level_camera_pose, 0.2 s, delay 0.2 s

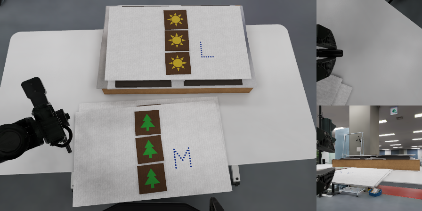R 175 810 -7, -31 0 95, 0 100 0, 32. L -341 795 247, -31 90 32, 87 13 48, 16. Camera 867, 1 93 36, 100 -1 0
R544703248469500595500600500032 L415699312469590532587513548016

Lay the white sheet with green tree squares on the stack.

L403705308468590531586514549000
